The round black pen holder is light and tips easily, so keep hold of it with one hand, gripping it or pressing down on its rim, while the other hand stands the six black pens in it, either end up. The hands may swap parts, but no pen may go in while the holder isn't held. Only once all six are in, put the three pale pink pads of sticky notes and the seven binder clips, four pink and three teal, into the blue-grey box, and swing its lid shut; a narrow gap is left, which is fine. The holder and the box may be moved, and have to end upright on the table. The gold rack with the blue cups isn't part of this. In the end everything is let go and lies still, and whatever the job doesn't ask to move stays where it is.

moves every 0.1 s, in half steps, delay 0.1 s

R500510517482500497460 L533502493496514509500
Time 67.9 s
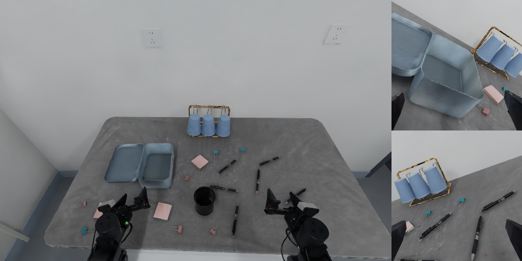C545 R576669338488511599592540507099 L440677345513515598584446497099

R499520534465500496460 L565502484490528520500
R498522549455500493460 L588502479489542532500
R496522555452498494474 L594502478491546538500
R495526556448498493486 L600506480494552541500
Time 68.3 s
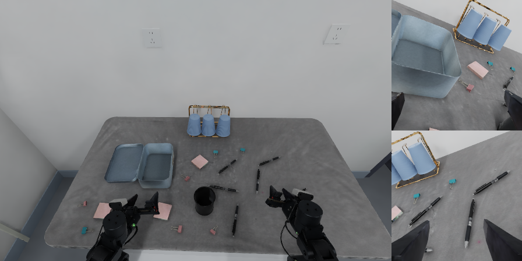C545 R576674347489540591593537495043 L457679341536526589588458477099

R495530554446498492500 L599504485497552540500
R496532552444498491500 L599502485501554538500
R497536550442498491500 L602502484503558535500
R498536549442498491500 L598506484506558532500
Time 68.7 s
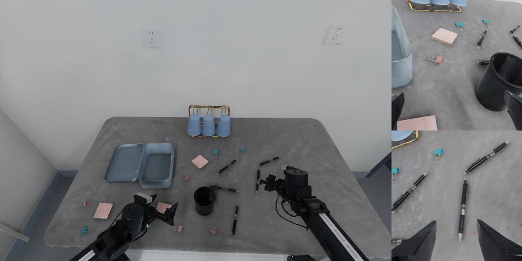C545 R575679358490571570594529483040 L476682337556542572583479447099

R498538546442498491500 L592506482508558529500
R499538544440498490500 L576506485509550524500
R499538542438498489500 L565506487510544520500
R499536534443498489500 L539500492507526510500
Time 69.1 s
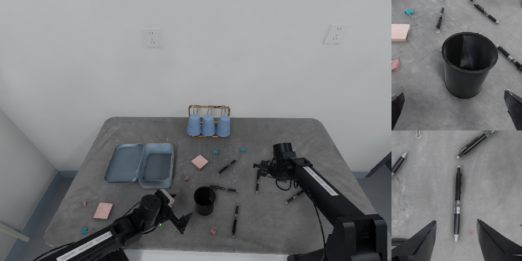C545 R574684371494592539595517475040 L490686334568551552564494423099

R499534527446498492500 L516494495505512504500
R500522510466498495500 L504490501
R502514494482500497500 L504492501
R502506491494500498500 L504494501
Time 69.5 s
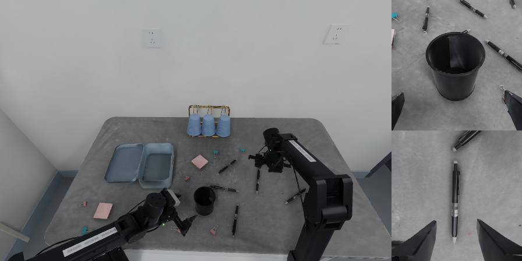C545 R574688375496598518596509473040 L492685333570551550560496420099

R501506498 L502496501
R501508498
R501506498
R501506498
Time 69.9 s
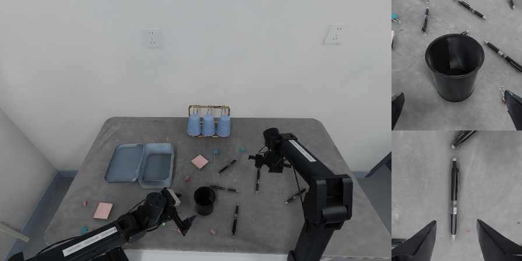C545 R574688375497598518596508473040 L493685333570551550559497420099

hold
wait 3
R499528512487500500500 L516526509504500495500
R498554526474500501500 L532550521508500489500
R499574532465502503500 L544562531512500484500
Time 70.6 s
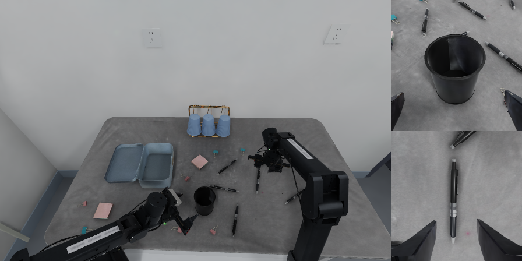C545 R574694378498599510596505472040 L495690335571550550559497420099

R500576533462502504500 L551552539517500478500
R502566527466502505500 L556532542514500481500
R502558517472502504500 L555516539511500486500
R504540511483502502500 L549504535507500490500
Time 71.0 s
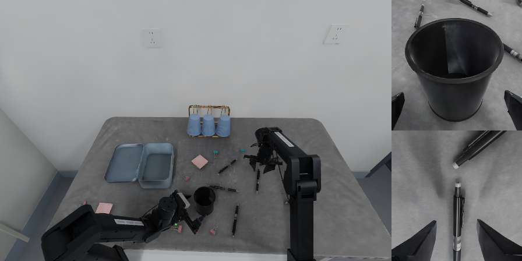C545 R575708385496599489596501471040 L504701342574542552559497419099

R504532508493500502500 L538508526504498495500
R502516504498500503460 L519506514501498498471
R502506504500500503460 L504502505501498498471
R502504501499502502475 L499500502500498497483
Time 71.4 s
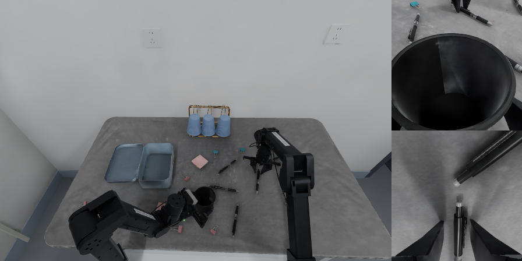C545 R575711386495599487596501471009 L510702345575540552558497419082

R503504500498502499491 L497500500498498499489
R503504500500500500491 L497500500500498500489
R503504500500500500491 L497502500500498500489
R501504498
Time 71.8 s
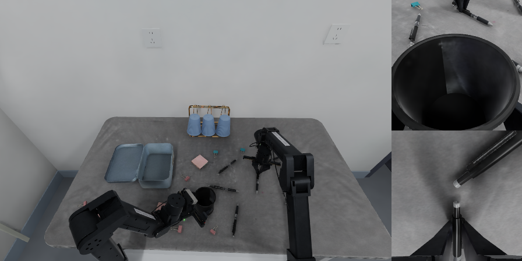C545 R575711387495599487596501471009 L510702345575540552558497419082

R502504497
R502502497
R502502497
hold
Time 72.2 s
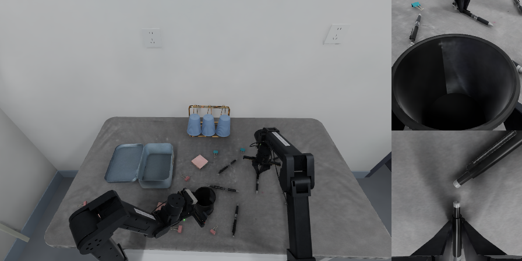C545 R575711387495599487596501471009 L509702345575540553558497419082

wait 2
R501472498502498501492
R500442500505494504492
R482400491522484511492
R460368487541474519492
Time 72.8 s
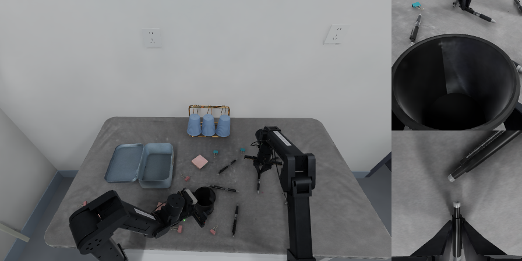C545 R576705385494599489596503474009 L509702345575540553559497419082

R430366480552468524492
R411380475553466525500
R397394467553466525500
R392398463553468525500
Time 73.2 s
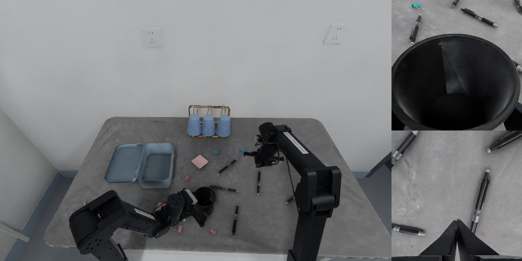C545 R563683377481597516598520496000 L509702345575540553559497419082

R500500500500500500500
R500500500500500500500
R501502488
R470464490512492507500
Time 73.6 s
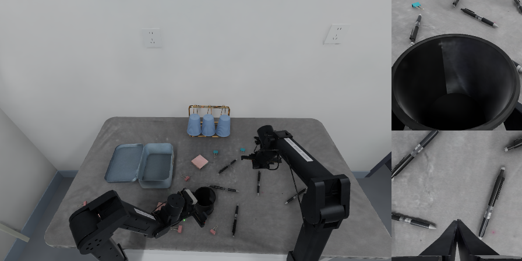C545 R560682373480596519598520501000 L509702345575540553559497419082

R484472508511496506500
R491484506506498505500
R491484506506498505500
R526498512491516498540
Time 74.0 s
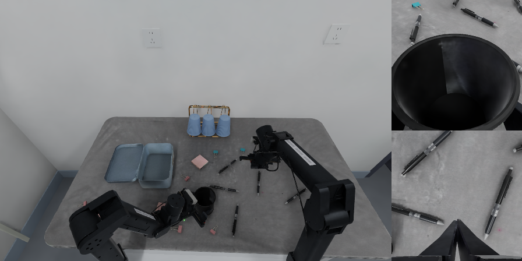C545 R559681373479595521598521502000 L509702345575540553559497419082

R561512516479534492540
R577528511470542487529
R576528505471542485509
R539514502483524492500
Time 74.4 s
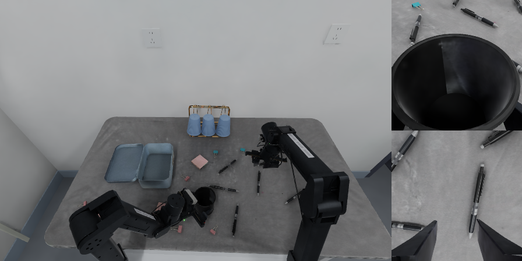C545 R571684377488599511597514478039 L509702345575540553559497419082

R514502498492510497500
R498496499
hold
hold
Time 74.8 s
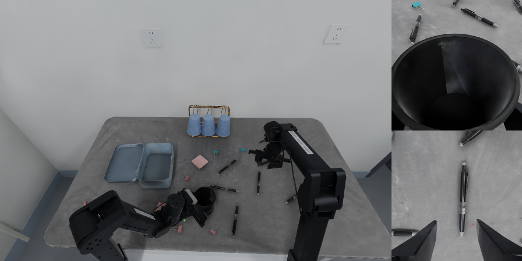C545 R573685377490599508596511474039 L509702345575540553559497419082

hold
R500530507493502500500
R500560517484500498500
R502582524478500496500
